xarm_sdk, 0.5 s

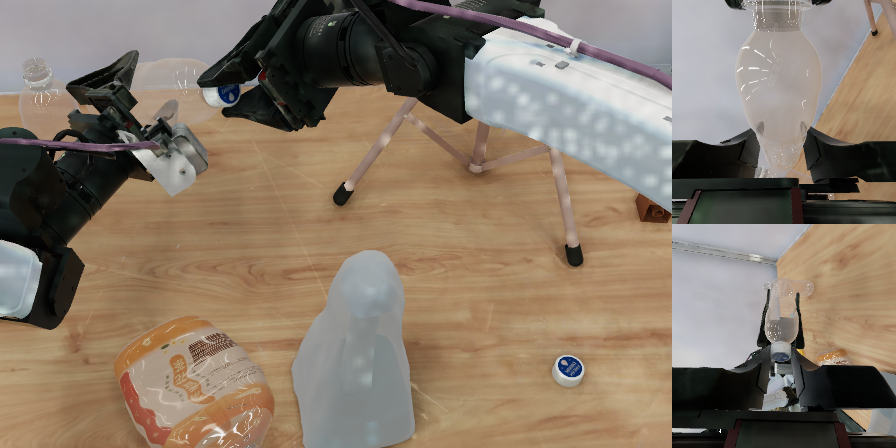R 417 60 274, 56 69 -46, -8 -50 -86, 29. L 497 143 215, 77 -61 20, -15 -47 -87, 58. Camera -121 1 707, 65 -5 -76, -7 -100 0
right.set_servo_cartesian([417.3, 60.1, 274.1, -117.9, -12.9, -32.3])
right.set_gripper_position(274)
left.set_servo_cartesian([496.7, 143.5, 215.3, -77.2, -26.9, -134.2])
left.set_gripper_position(543)

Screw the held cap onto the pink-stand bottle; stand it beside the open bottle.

right.set_servo_cartesian([417.6, 58.9, 271.0, -117.2, 0.1, -39.2])
right.set_gripper_position(0)
left.set_servo_cartesian([495.6, 143.5, 222.8, -75.4, -26.0, -134.9])
left.set_gripper_position(159)
